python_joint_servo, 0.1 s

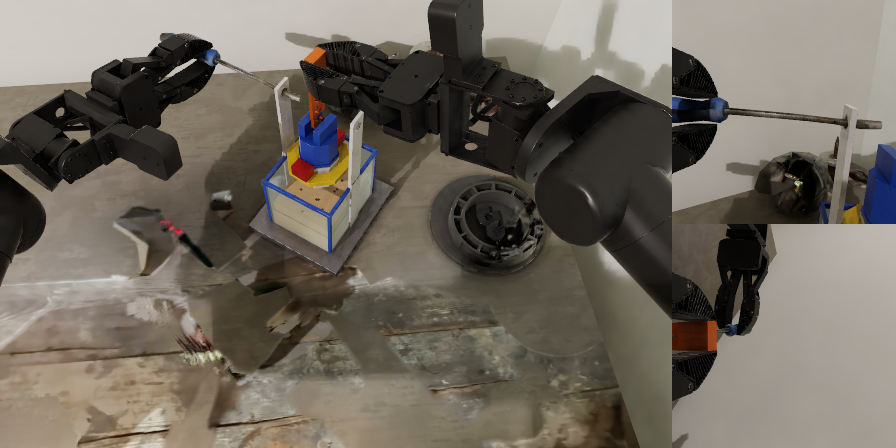R joints -66 -20 57 -82 -57 26 14, 620 152 325, 44 87 -21, 89 -45 0, 26. L joints -36 45 -18 -68 -35 -29 -17, 692 330 249, 88 -44 -18, -20 0 -98, 23. Camera 150 59 777, 50 8 -86, 15 -99 0
right.servo_j([-1.151, -0.352, 1.000, -1.437, -0.988, 0.462, 0.242])
right.gripper.move(0.026)
left.servo_j([-0.634, 0.788, -0.311, -1.188, -0.612, -0.503, -0.304])
left.gripper.move(0.023)

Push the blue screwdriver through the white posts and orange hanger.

right.servo_j([-1.153, -0.352, 1.003, -1.437, -0.989, 0.461, 0.241])
right.gripper.move(0.000)
left.servo_j([-0.618, 0.789, -0.303, -1.217, -0.611, -0.478, -0.310])
left.gripper.move(0.000)
